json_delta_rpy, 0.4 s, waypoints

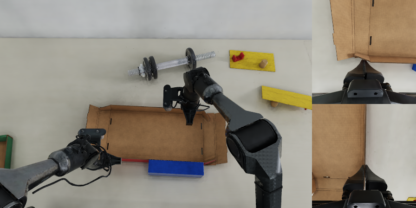R 393 -115 40, 1 0 -100, 100 -3 1, 3. L 199 183 33, 11 2 -99, -3 -100 -2, 0. Camera 11 0 909, 42 0 -91, 2 -100 1

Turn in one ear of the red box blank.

{"right": {"position": {"x": 0.7, "y": -1.7, "z": 0.4}, "rotation": {"roll": -0.1, "pitch": 0.4, "yaw": -0.2}, "grip": 0.00}, "left": {"position": {"x": 54.5, "y": -6.6, "z": 33.3}, "rotation": {"roll": -1.6, "pitch": -2.4, "yaw": 0.4}}}
